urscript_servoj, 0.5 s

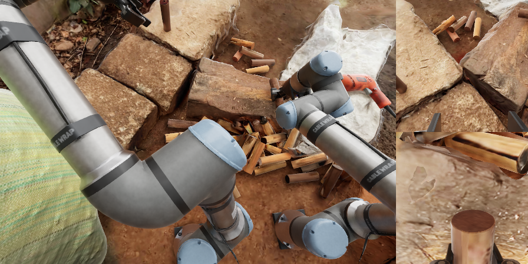R joints -75 -97 -114 -52 87 -161, 537 -220 149, 13 -1 -99, 8 100 0, 36. L joints -59 -119 -42 -117 56 104, 699 295 453, 19 -54 -82, -95 -32 0, 67. Camera 190 234 924, 29 -11 -95, -12 -99 7
servoj([-1.3132, -1.6913, -1.9954, -0.9027, 1.5249, -2.8134]) # right
rq_move(149) # right
servoj([-1.0328, -2.0771, -0.7379, -2.0401, 0.9780, 1.8146]) # left
rq_move(59) # left

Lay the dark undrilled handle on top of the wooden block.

servoj([-1.3118, -1.6971, -2.0131, -0.8729, 1.5227, -2.8124]) # right
rq_move(255) # right
